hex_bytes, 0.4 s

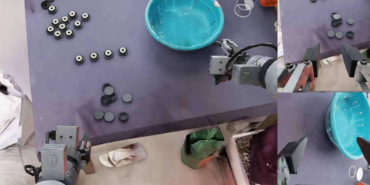R 216 868 533, -40 68 61, 4 -66 75, 77. L -152 821 273, 2 70 71, 100 0 -3, 34. Camera 1025, 0 90 43, 100 0 0

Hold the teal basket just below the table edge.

6999079C398E6D34394788098D08177DD6FE815CF4
